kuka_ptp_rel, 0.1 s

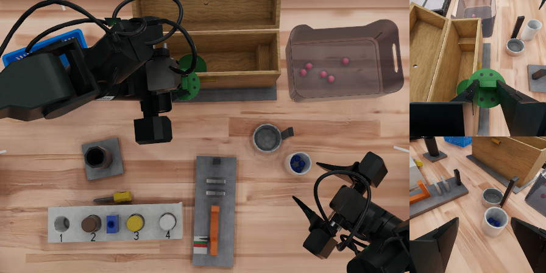R joints 27 74 25 -8 48 48, 0 -181 84, 51 65 -57, 81 -59 5, 66. L joints 25 96 67 -19 10 18, 164 41 145, 13 -67 -73, -99 -9 -10, 22. Camera 2 1 858, 11 0 -99, 0 -100 0

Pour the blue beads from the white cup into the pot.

R: PTP_REL {A1 0.68, A2 1.75, A3 1.04, A4 -1.23, A5 1.31, A6 2.91}
R: GRIP(65.9)
L: GRIP(0.0)
